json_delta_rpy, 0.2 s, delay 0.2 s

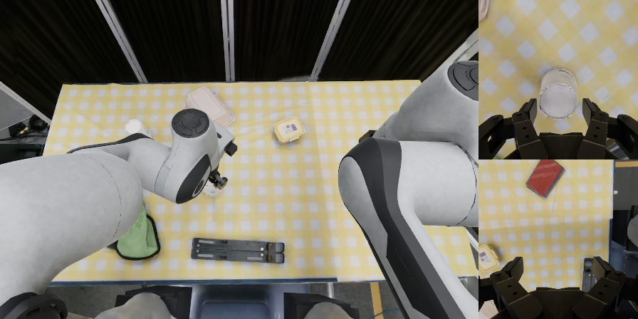R 332 -254 315, -1 -1 -100, -100 0 1, 85. L 392 96 101, 0 0 -100, -61 -79 -1, 57. Camera 143 -7 879, 37 2 -93, 5 -100 0

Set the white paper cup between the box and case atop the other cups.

{"left": {"position": {"x": -0.1, "y": 0.1, "z": -16.3}}}
